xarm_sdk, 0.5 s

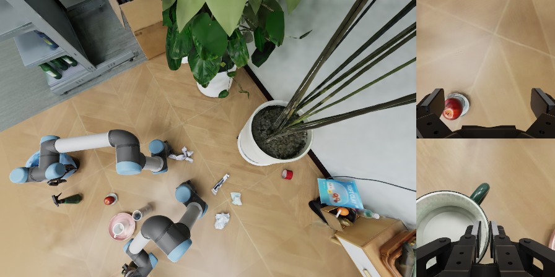R -577 -437 158, -50 15 -85, -10 97 24, 10. L -539 288 365, 1 0 -100, 93 37 1, 85. Camera 222 -190 1437, 12 19 -97, 85 -53 0
right.set_servo_cartesian([-577.4, -436.8, 158.4, 164.6, -28.0, -166.5])
right.set_gripper_position(95)
left.set_servo_cartesian([-538.7, 288.1, 365.1, 179.6, 0.0, 112.0])
left.set_gripper_position(848)

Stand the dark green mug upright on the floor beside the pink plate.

right.set_servo_cartesian([-580.7, -394.2, 156.2, 164.5, -28.0, -170.7])
right.set_gripper_position(0)
left.set_servo_cartesian([-538.7, 288.1, 365.2, 179.5, 0.0, 112.0])
left.set_gripper_position(850)
